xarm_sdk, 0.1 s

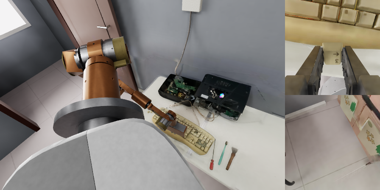R 698 -444 173, 67 -1 -74, 1 -100 2, 84. L 348 399 86, 9 10 -99, 54 -84 -3, 14. Base. Head 65 56. Camera 133 54 952, 15 65 -74, 89 -41 -18
right.set_servo_cartesian([698.4, -443.8, 173.0, 178.3, -42.0, 1.5])
right.set_gripper_position(847)
left.set_servo_cartesian([347.7, 399.0, 85.8, -178.1, -7.6, 32.5])
left.set_gripper_position(140)
base.move(0.0, 0.0, 0.0)
head.move(65.2, 55.6)

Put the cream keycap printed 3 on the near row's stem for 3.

right.set_servo_cartesian([698.3, -443.9, 173.1, 178.3, -42.0, 1.5])
left.set_servo_cartesian([382.5, 355.7, 85.4, -179.7, -2.3, 26.9])
left.set_gripper_position(122)
head.move(65.1, 55.5)
